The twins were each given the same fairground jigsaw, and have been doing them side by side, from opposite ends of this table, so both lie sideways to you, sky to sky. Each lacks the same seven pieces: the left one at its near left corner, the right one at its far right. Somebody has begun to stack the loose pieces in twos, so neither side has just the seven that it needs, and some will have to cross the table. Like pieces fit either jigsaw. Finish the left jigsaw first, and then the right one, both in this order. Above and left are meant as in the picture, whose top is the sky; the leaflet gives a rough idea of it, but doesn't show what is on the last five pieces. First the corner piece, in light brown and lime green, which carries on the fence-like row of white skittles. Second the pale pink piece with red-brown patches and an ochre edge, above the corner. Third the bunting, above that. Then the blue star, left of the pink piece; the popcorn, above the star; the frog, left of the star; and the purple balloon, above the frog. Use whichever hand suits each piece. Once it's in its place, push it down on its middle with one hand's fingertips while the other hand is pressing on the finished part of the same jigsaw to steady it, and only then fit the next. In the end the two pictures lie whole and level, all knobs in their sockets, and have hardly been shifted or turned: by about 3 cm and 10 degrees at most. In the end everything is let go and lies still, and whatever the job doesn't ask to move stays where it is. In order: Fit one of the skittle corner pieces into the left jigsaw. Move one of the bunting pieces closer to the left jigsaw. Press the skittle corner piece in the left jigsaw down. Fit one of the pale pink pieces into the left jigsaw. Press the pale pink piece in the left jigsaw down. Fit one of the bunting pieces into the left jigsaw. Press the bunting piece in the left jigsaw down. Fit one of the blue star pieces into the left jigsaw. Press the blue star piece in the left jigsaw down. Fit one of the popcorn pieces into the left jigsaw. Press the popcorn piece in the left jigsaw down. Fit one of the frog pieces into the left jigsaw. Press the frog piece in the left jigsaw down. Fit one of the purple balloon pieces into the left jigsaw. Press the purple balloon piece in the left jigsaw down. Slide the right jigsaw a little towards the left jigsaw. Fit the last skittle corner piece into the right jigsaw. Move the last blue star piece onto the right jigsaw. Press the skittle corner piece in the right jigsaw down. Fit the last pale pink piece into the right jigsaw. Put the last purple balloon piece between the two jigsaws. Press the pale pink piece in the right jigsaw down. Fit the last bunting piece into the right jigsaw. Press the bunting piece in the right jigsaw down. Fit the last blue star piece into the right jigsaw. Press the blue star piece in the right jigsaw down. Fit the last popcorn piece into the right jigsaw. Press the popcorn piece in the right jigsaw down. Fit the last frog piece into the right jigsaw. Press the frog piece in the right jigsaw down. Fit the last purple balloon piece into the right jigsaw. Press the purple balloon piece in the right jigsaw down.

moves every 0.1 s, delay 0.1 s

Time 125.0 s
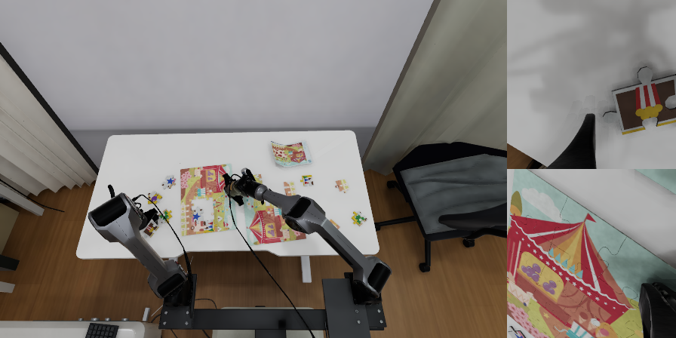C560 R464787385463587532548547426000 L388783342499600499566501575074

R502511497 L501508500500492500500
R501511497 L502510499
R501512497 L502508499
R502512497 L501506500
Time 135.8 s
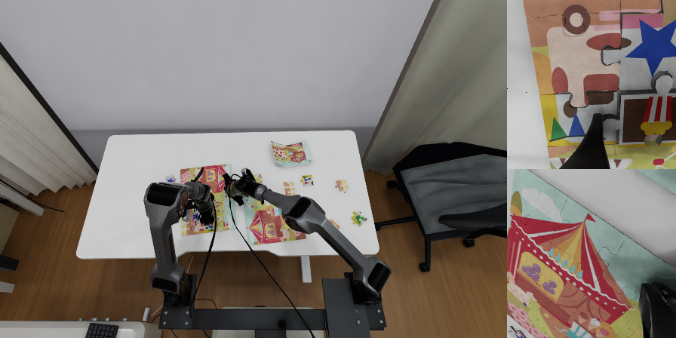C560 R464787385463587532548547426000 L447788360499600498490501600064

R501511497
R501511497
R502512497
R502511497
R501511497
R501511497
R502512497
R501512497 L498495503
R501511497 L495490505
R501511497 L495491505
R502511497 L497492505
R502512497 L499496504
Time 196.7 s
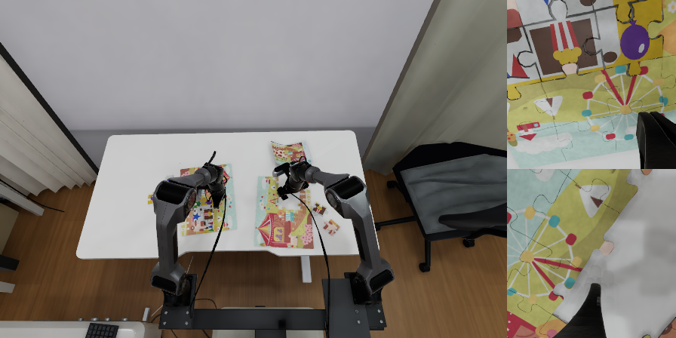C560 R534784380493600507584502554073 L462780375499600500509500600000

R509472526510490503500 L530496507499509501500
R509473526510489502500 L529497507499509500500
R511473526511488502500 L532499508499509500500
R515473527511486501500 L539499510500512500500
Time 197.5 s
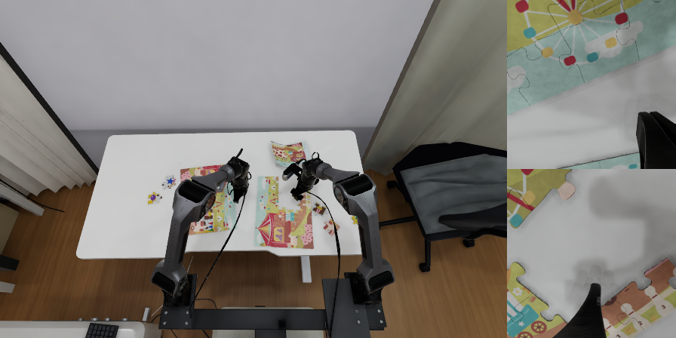C560 R546785381496600502568501573073 L483780380499600500529500596000

R511474527511490502500 L529501506500508500500
R512475527511489501500 L529504506500507501500
R514475527510488501500 L532507508499507501500
R519475527510485500500 L539509509499509501500
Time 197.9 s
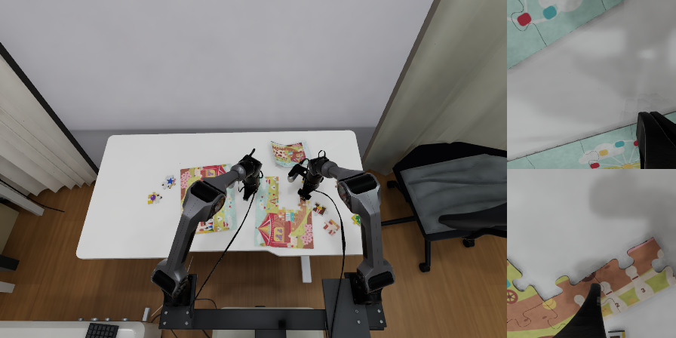C560 R552785381497600500557502582073 L494782383499600500538500592000

R514475527510489501500 L528505506499507500500
R519476528510486501500 L514507502500504500500
R526477529509482500500 L503509501
R534479530509478499500 L500509502
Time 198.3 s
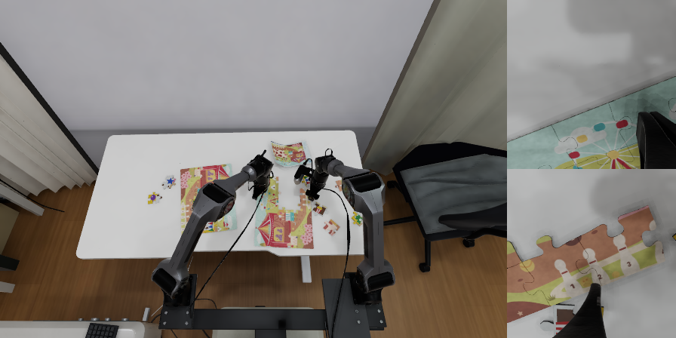C560 R560785382498600497544503590073 L502785384498600500545501590000

R538480531508477499500 L500507502
R538482531508476499500 L500505502
R540483530507475499500 L500504502
R540484529507475499500 L498506500499500501500
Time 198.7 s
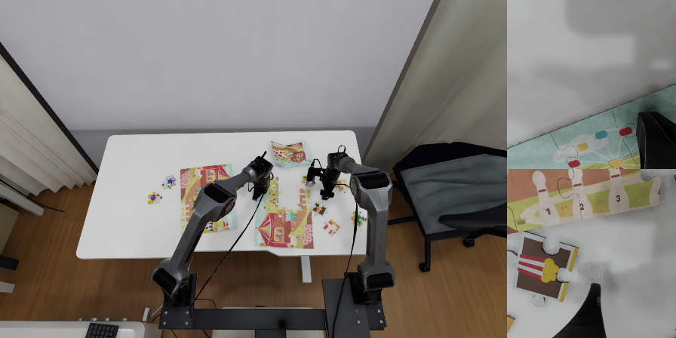C560 R572785383499600493521507598073 L503787384498600500545501589000

R538484529508476499500 L496508498
R529483528509482499500 L496507498498500501500
R525483528509485499500 L497507498
R522483528509487499500 L496508497
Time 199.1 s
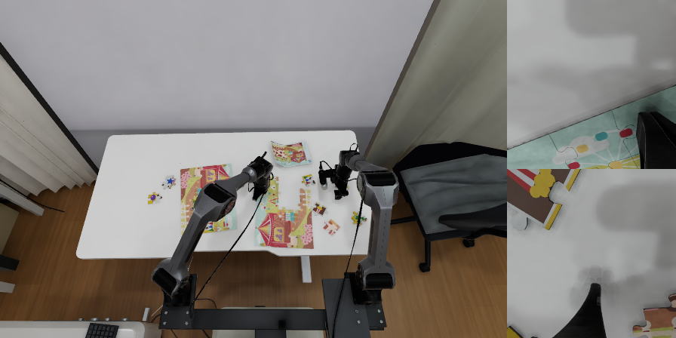C560 R584787384499599489496511599073 L503788384498600500545501589000

R521483527509488500500 L496509497
R519483527510489499500 L496509497498500502500
R517483526510491499500 L495509496497500502500
R512483526510495499500 L495509497497500502500
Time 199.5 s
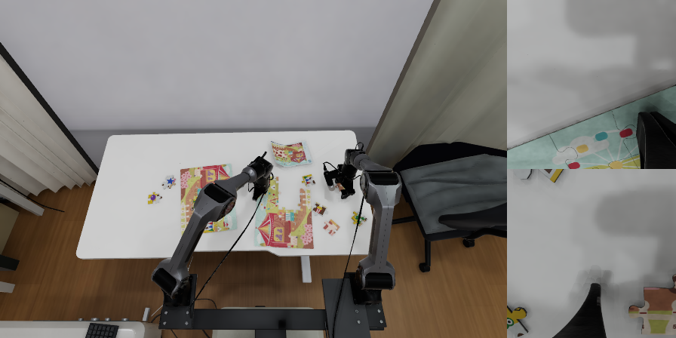C560 R589787385499599488483511598073 L503788384498600500545501589000

R509486524510497499500 L496509497
R506489523510499499500 L496509497
R504491522510499499500 L496509497
R504493522510500499500 L496508497
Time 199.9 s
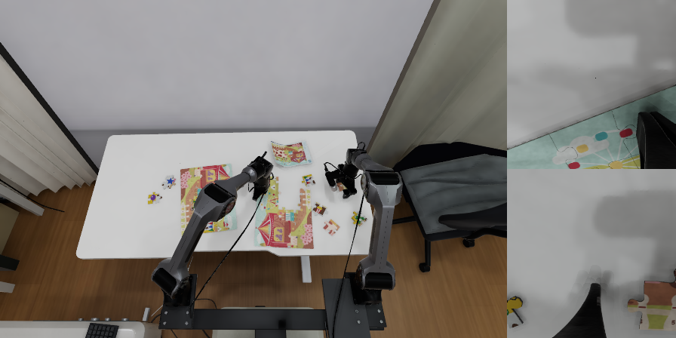C560 R589787385499599488481511597073 L503788384498600499545501589000

R504494522510500499500 L496508498
R504493521510500499500 L496508498
R504493521510500499500 L497507498
R504493521510500499500 L497508498
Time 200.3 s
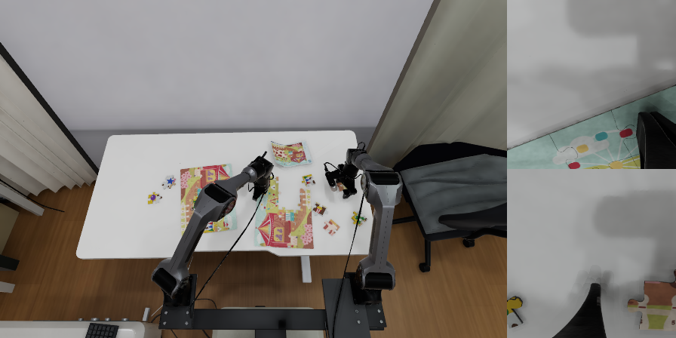C560 R589787385499599488481511597073 L503788384498600499545502589000

R504493521510500499500 L497507498
R504493521510500499500 L496507498
R504493521510500499500 L496508498
R504493521510500499500 L497508498
R504493521510500499500 L497508497
R504493521510500499500 L497507498
R504493521510500499500 L496508498
R503493521510500499500 L497507498
R503493520509500499500 L497507498
R504493520509500499500 L497508498
R500500500500500500500 L500500500500500500500
hold
R500500503
R501499503
R501492503
R501484503
R501475503
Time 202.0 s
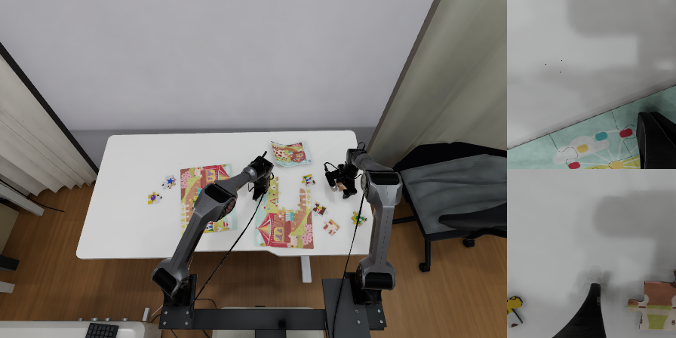C560 R589787385499599488480512597073 L503788384498600499545502589000

R501467504
R501459509505500499500
R502452518509500499500
R502455523511500499500
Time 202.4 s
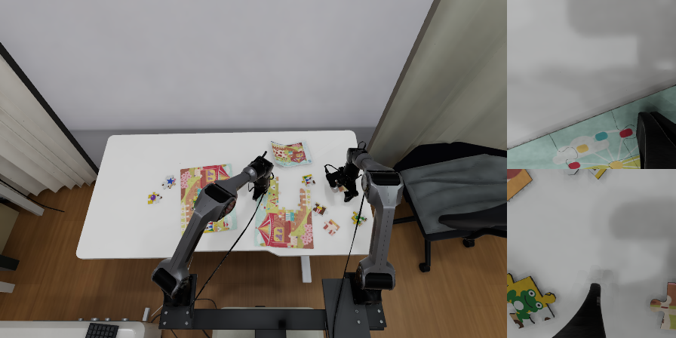C560 R589782380499598479480520596073 L503788384498600499545502589000

R502463524511500499500
R502470525511500499500
R502474525512500499500
R502476526512500499500
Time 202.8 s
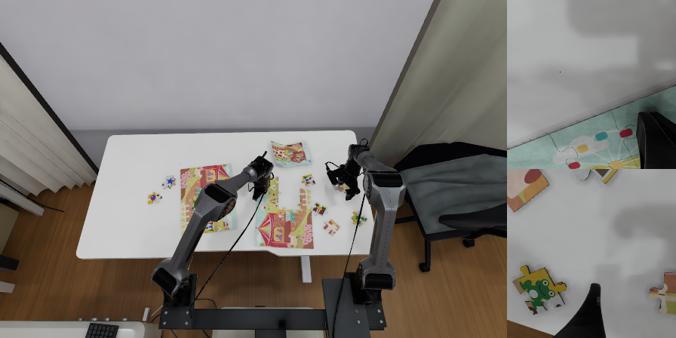C560 R589779379499597478480522596073 L503788384498600499545502589000

R502476526512500499500
R502476526512500499500
R502477526512500499500
R502481522511500499500
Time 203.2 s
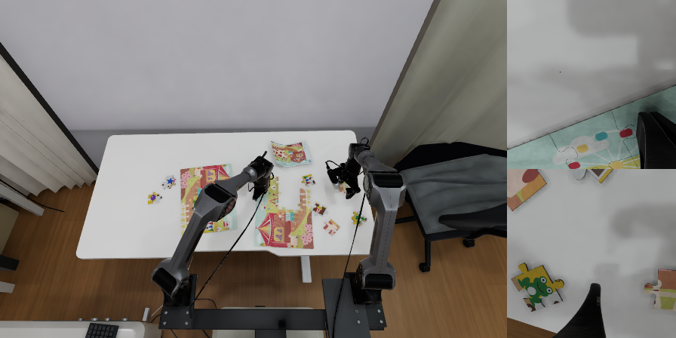C560 R589776381499598480480519596073 L503788384498600499545502589000

R502489515508500499500
R501495508504500500500
R501499504
hold
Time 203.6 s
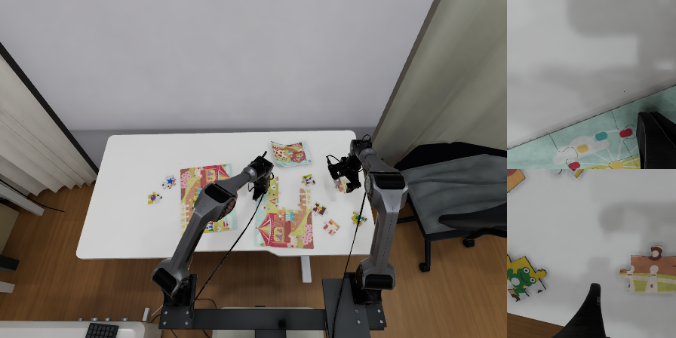C560 R589773386499599488480512597073 L503788384498600499545502589000

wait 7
L500503500
L501504501
L499504501
L496504500499499501500
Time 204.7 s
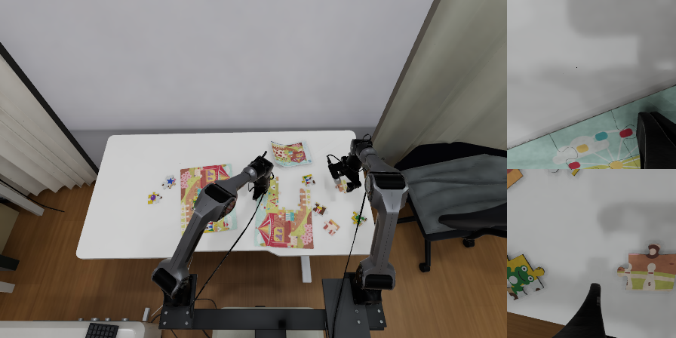C560 R589773386499599488480511597073 L503788384497600499545502589000

L492504500500497500500
L488504500500496500500
L485504500499495500500
L481504500499494501500
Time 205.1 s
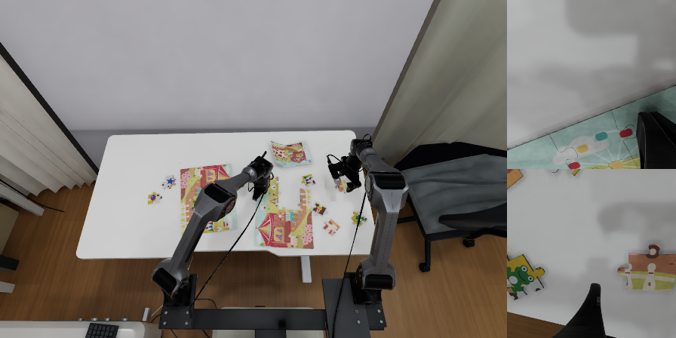C560 R589773386499599488480511597073 L503788384499600499545501590000

L477504500499493502500
L474504501499493502500
L476503501499495503500
L476503501498495503500
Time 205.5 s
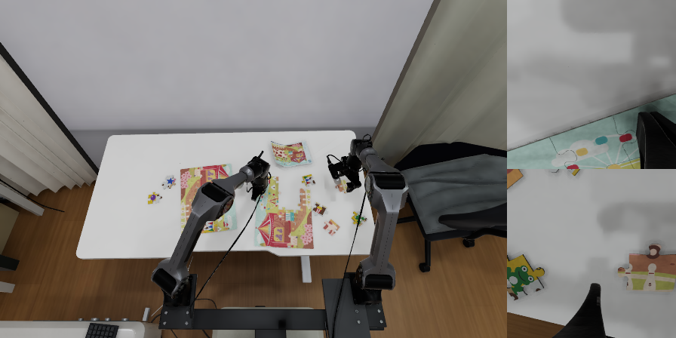C560 R589773386499599488480511597073 L501788384501600500540499591000

L477503500498495503500
L477503499498496503500
L477503499499496503500
L477503499499496503500
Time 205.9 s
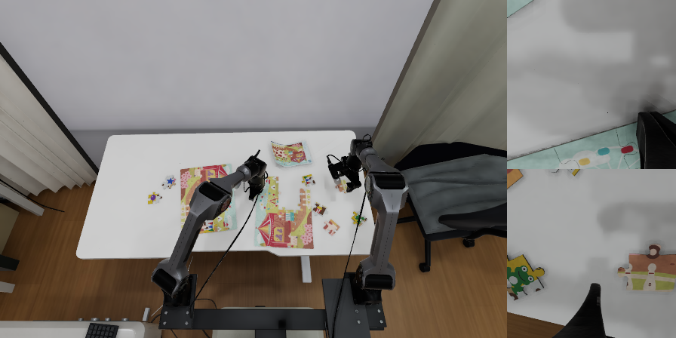C560 R589773386499599488480511597073 L498788385501600500538500593000

L479503499498496503500
L480503499498497503500
L483503498498497503500
L486502498498498503500
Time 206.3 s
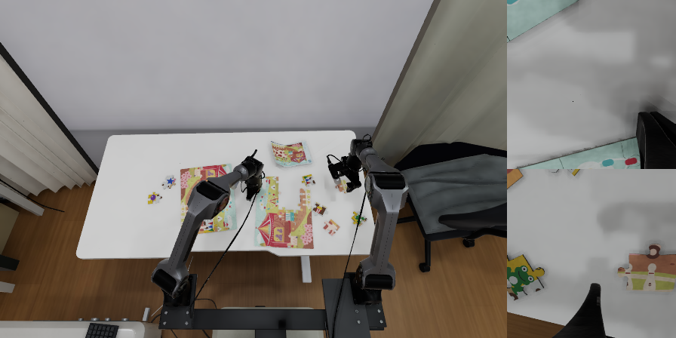C560 R589773386499599488480511597073 L495788385501600500535500594000

L487502498499498503500
L487502498499499503500
L487502498498499503500
L487502498499499503500
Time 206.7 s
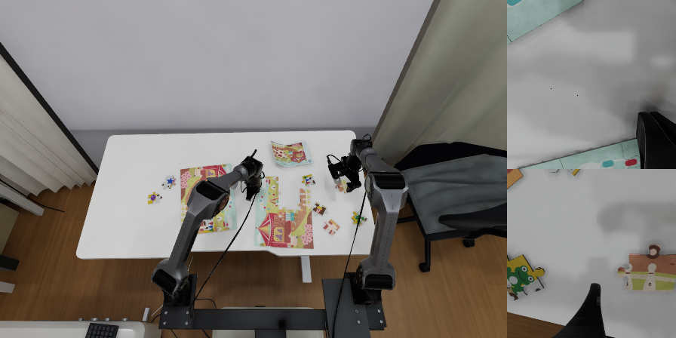C560 R589773386499599488480511597073 L495788385501600500535500594000

L487502498498499503500
L487502498498499503500
L487502498498499503500
L487502498498499503500
L487502498498499503500
L487502498498499503500
L487502498498499503500
R490502489501503499460 L488499499499499503500
R480503478502507499460 L489496500
R476503475503508498460 L489494501500499502500
R471503475504508498460 L489491502
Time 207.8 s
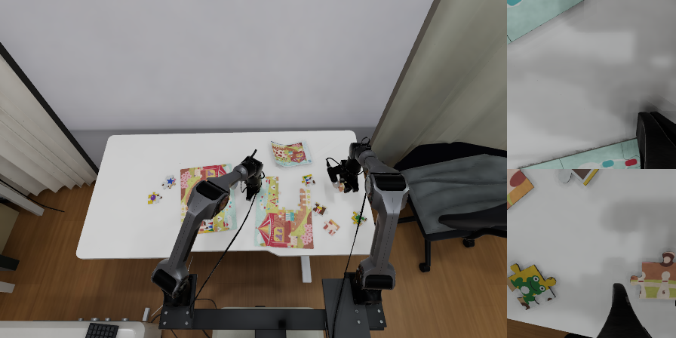C560 R586774380499599487485512598028 L495788385501600500535500594000

R470504475505508498472 L490488502
R473504477505508499490 L491486502
R473505476506507499500 L493482502
R472506475506507499500 L495478503
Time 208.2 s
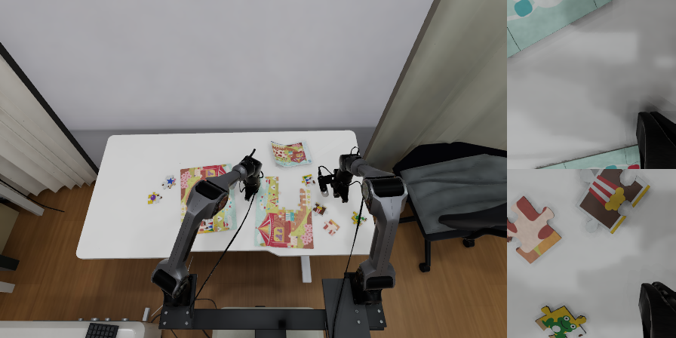C560 R577776371500600490494510599000 L493788384499600498534503594000

R473506477505506499500 L497476504
R473507476505506499500 L499472506503500500500
R472508474505506500500 L501468507504500499500
R474507476505505500500 L502466508505500499500
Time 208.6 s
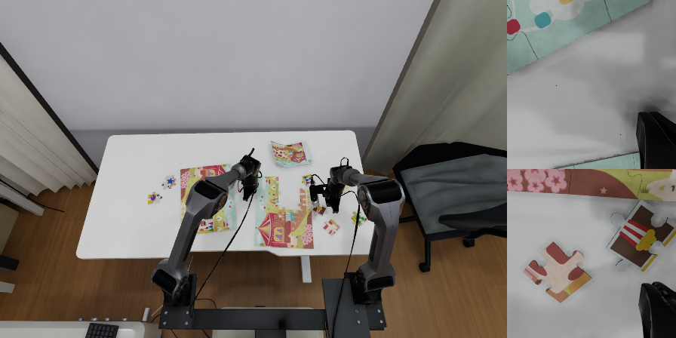C560 R569779361501600493500507600000 L491787384498600495533505594000

R477508479505505500500 L502468508505500499500
R480507483505504501500 L502471507504500499500
R483506485504503501500 L502473507504500499500
R485505488504502501500 L502473507504500499500
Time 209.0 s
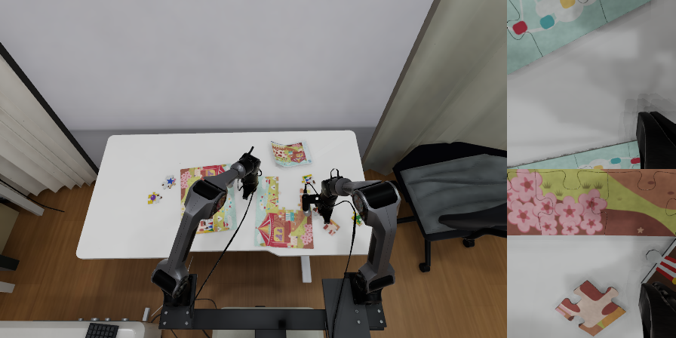C560 R562782354501600495505505600000 L491784384497600495533505594000

R488503491504502501500 L503473508504500498500
R490502492503502501500 L504473508505500498500
R493501495503501501500 L504474509505500498500
R495502497 L504474509505500498500
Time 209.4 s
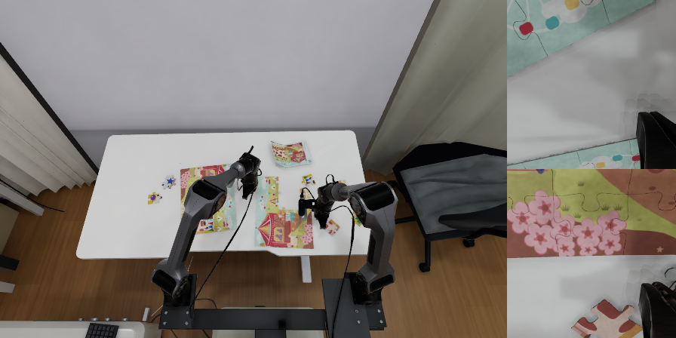C560 R560783351501600497507503600000 L491783384497600495533505594000

R496504498 L503475508504500498500
R496506498 L503474508504500498500
R497508496501498500500 L504473509505500498500
R498508496 L504473509505500498500
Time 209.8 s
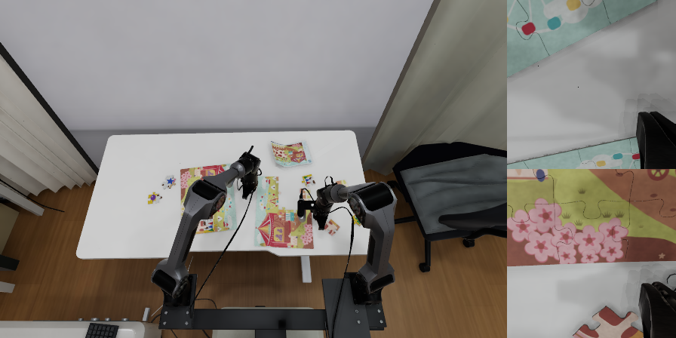C560 R559784351500600499507501600000 L490783383497600495533506594000

R499506496 L504474509505500498500
R499504497 L504475509505500498500
R499502497 L504476509505500498500
R499502497 L504476509505500498500
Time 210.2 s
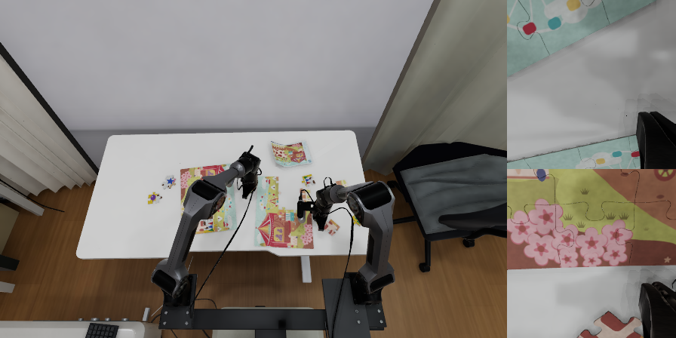C560 R558785351500600498507502600000 L491782384497600495533505594000

R499502497 L504480508504500499500
R499501498 L503487505
L501495502
hold
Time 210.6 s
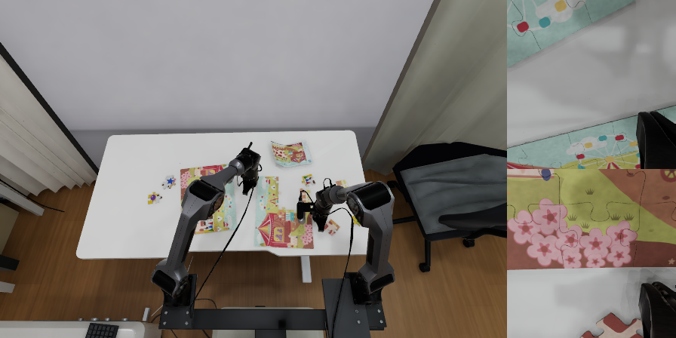C560 R558786350501600499506501600000 L491776386499600499533501594000

hold
hold
R499504501
R499508501
R499509501
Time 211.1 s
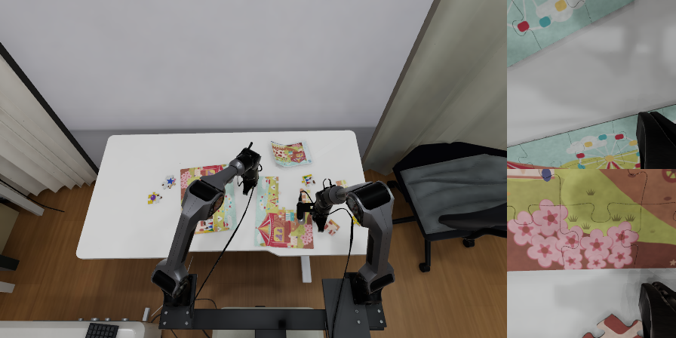C560 R558786350501600499506501600000 L492776386498600499533501594000

R499507501
R499504502
R499503502
R498501501
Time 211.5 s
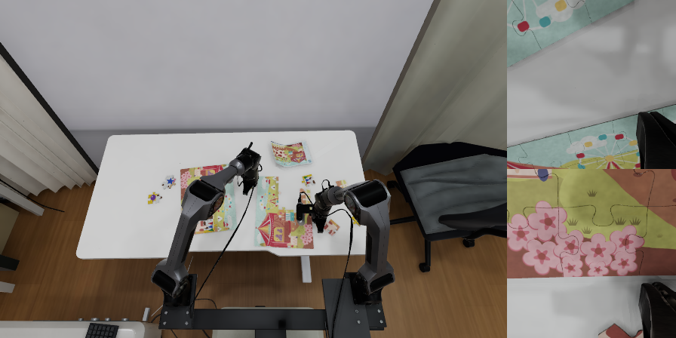C560 R558789350501600498506502600000 L492776386498600499533501594000

R497501502
R494500504502500501500
R491500506
R489500508502498501500
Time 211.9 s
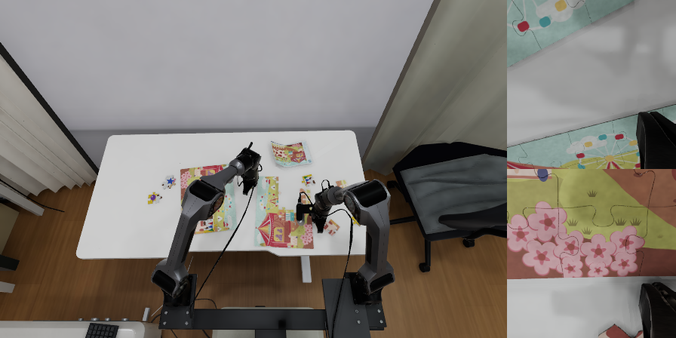C560 R557789350501600499506501600000 L492776386498600499533501594000

R489500510502497501500
R489500511501496501500
R488500511501496501500
R488500511501496500500
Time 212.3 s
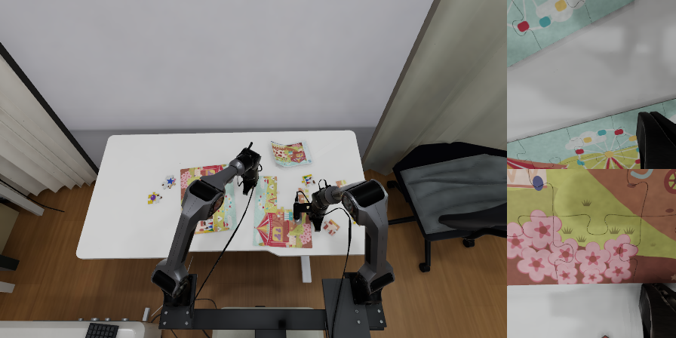C560 R555789352500600500503500600000 L492776386498600499533501594000

R488500511500496500500
R488500510500496500500
R490500509500496500500
R492500507500496500500
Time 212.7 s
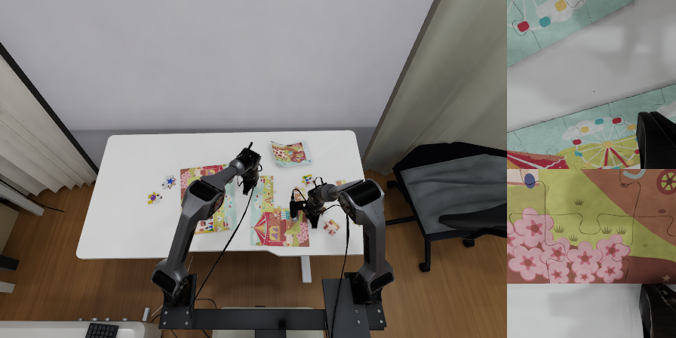C560 R552789355500600501499499600000 L492776386498600499533501594000

R492500507500496500500
R492500507500496500500
R492500506500497500500
R493500506
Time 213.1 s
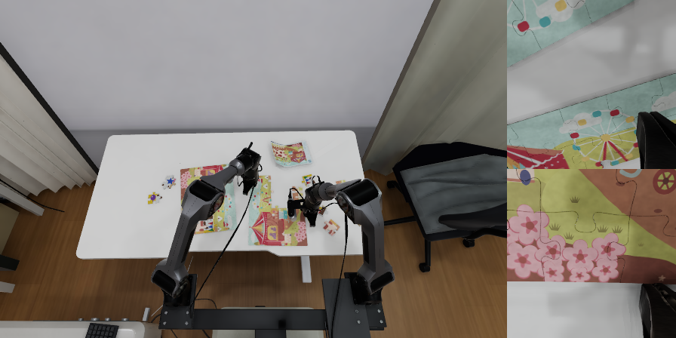C560 R549789357500600501496499600000 L492776386498600499533501594000

R494500505500498500500
R496500504
R497500503
R498500502
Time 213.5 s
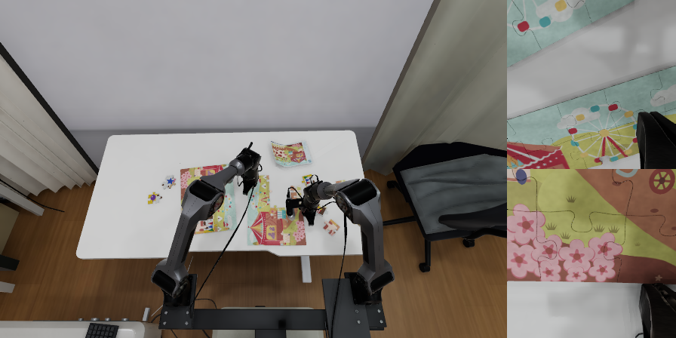C560 R548789358500600501495499600000 L492776386498600499533501594000

R498500502
R498500502
R498500502
R499500502
hold
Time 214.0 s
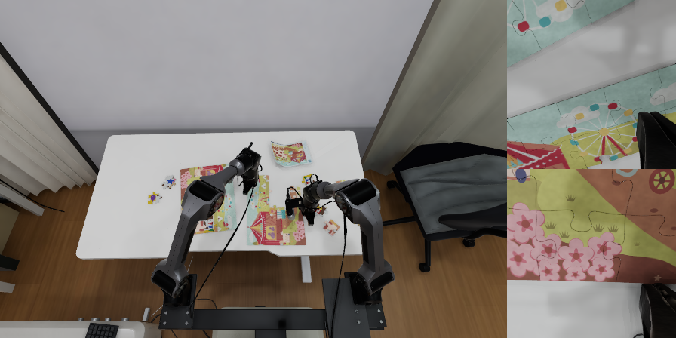C560 R548789358500600501494499600000 L492776386498600499533501594000

hold
hold
R502499505499501500500
R504499510499502500500
R505498523
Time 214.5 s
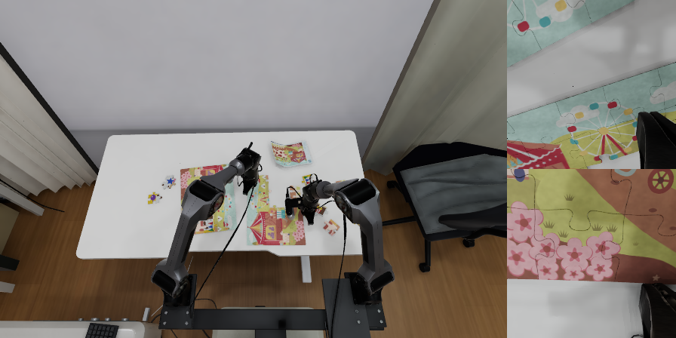C560 R548789359500600501493499600000 L492776386498600499533501594000

R505496535
R505497530
R505498529
R504498526
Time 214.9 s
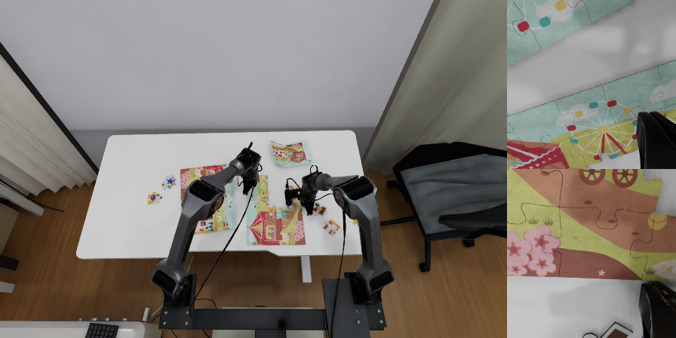C560 R548789370500600502493498600000 L492776386498600499533501594000

R503498525
R502499519
R501501513
R499501508
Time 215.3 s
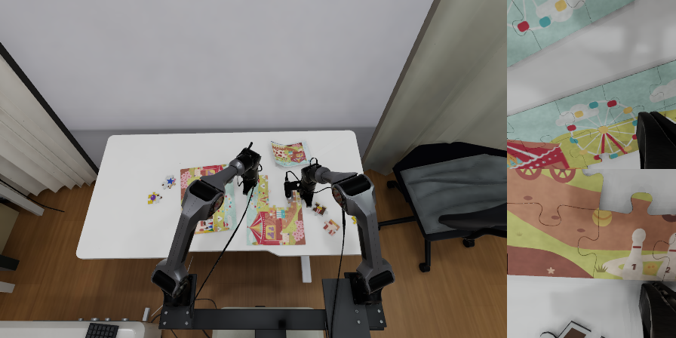C560 R548789377500600501493499600000 L492776386498600499533501594000

R497500506
R496500503499501500500
R495500502500500500500
R494500502500499500500
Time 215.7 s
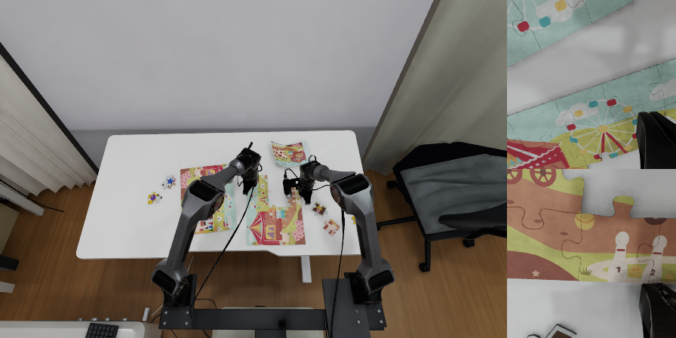C560 R547789380500600501493499600000 L492776386498600499533501594000

R492500501500498500500
R493501500
R493501499499498500500
R493501499
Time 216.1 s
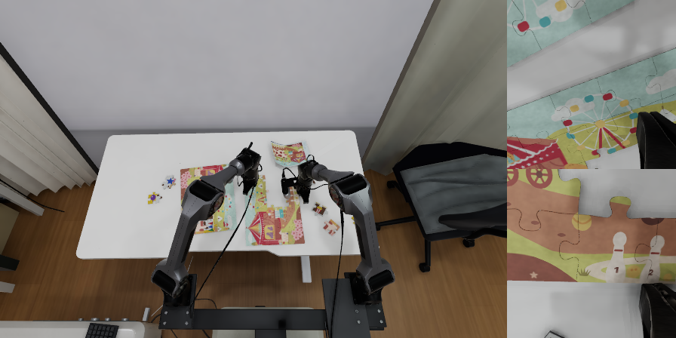C560 R545789381500600502491498600000 L492776386498600499533501594000

R494501499499498500500
R494501499499498500500
R496501498
R498501498
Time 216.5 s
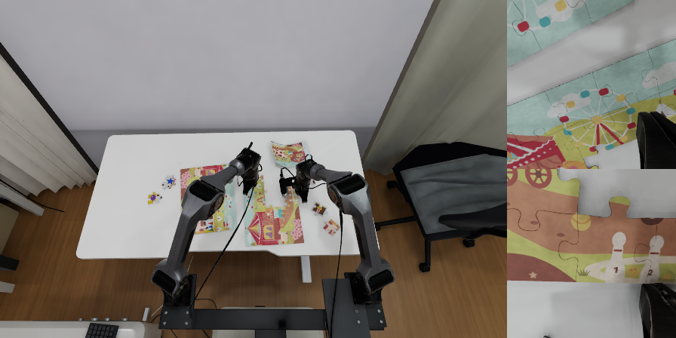C560 R543789382500600502489498599000 L492776386498600499533501594000

R499501497
R499501497
R499501497
R499501497
R499501497
R499501497
R500501497
R500501498
R500501498
R500501498
R500500498
R500501498
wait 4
R500493499 L486500502500508500540
R500486499 L471500504500515500540
R501487499 L473500504500514500540
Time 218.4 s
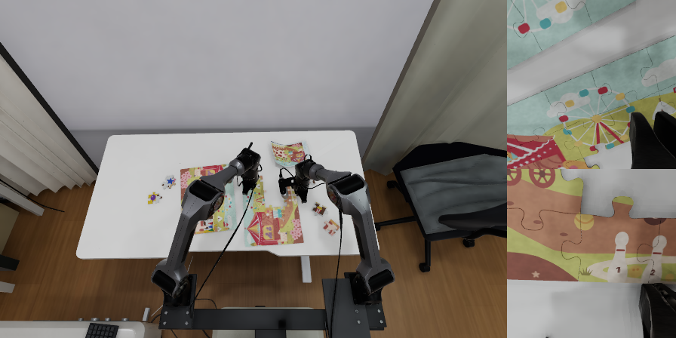C560 R543789381500600500488500599000 L490777385498600499537502593020

R511484506501499501540 L467499507501516499536
R520481512503499501540 L464498509502518499522
R518482513504499501540 L473497506502515499509
R524482515504500501540 L470497506502516499500
